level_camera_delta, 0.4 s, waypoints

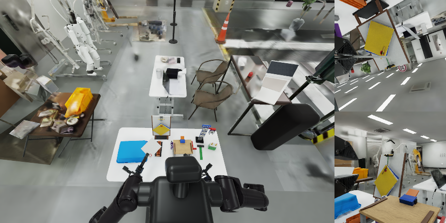R 173 1136 407, -57 9 82, 4 100 -8, 26. L -158 1176 431, 41 -3 91, 27 -95 -15, 4. Camera 1420, 1 79 62, 100 -2 0

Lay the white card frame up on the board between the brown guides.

L558466503505521508496
